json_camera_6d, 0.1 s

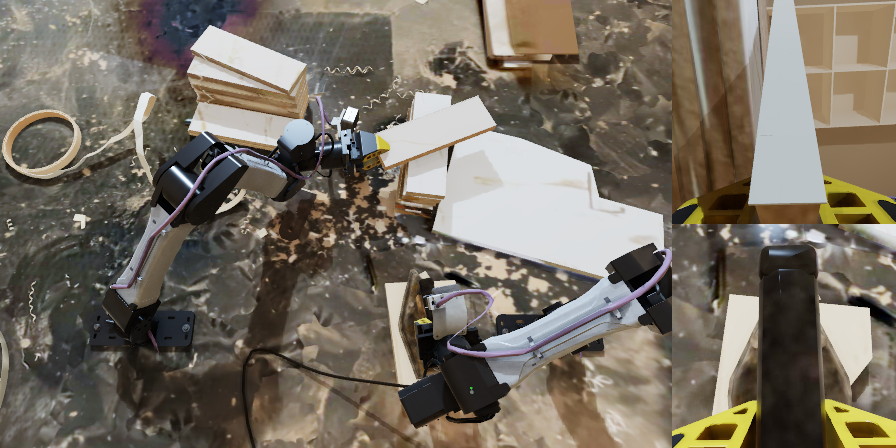R 174 173 845, -9 -29 95, 98 -17 4, 26. L 99 -153 997, 100 -10 0, -4 -38 -92, 16. Camera 962, -1 -39 -92
{"right": {"position": [0.174, 0.173, 0.845], "rotation": [-0.147, -0.943, -0.299, 0.985, -0.168, 0.044], "gripper": 0.026}, "left": {"position": [0.099, -0.153, 0.997], "rotation": [-0.090, -0.920, 0.382, -0.038, -0.381, -0.924], "gripper": 0.016}}

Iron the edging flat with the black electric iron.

{"right": {"position": [0.173, 0.177, 0.849], "rotation": [-0.146, -0.946, -0.288, 0.985, -0.166, 0.047], "gripper": 0.000}, "left": {"position": [0.096, -0.144, 1.006], "rotation": [-0.089, -0.912, 0.401, -0.022, -0.401, -0.916], "gripper": 0.000}}
